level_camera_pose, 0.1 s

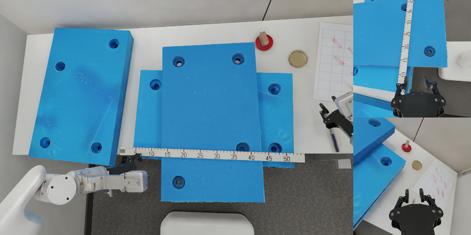R 362 734 173, -15 64 75, 81 -35 46, 29. L -174 719 -8, 55 82 15, 8 13 -99, 43. Camera 894, -11 98 19, 99 11 0
R590684293485564575581465546029 L456680248555582515508513401043

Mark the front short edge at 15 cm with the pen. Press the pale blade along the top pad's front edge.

R598686288486564575586471541029 L455680251558580512506510401042
